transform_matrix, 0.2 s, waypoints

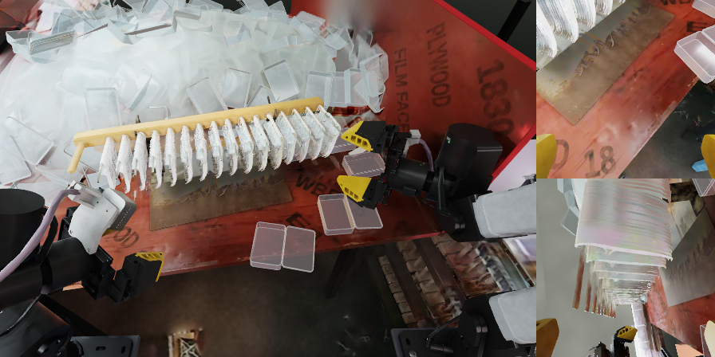R 292 -149 143, 51 85 -14, -17 -7 -98, 93. L 148 200 122, 62 -51 -60, -64 -77 0, 93. Camera -90 6 554, 64 -2 -77, -3 -100 1
right matrix: 0.841 -0.166 0.515 0.292 -0.530 -0.067 0.845 -0.149 -0.105 -0.984 -0.144 0.143; gripper: 0.093
left matrix: 0.461 -0.637 0.618 0.148 -0.381 -0.771 -0.510 0.200 0.801 0.000 -0.598 0.122; gripper: 0.093

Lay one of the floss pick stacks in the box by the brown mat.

right matrix: 0.841 -0.166 0.515 0.293 -0.530 -0.067 0.845 -0.149 -0.106 -0.984 -0.145 0.143; gripper: 0.094
left matrix: 0.460 -0.604 0.650 0.144 -0.355 -0.797 -0.489 0.210 0.814 -0.006 -0.581 0.129; gripper: 0.094
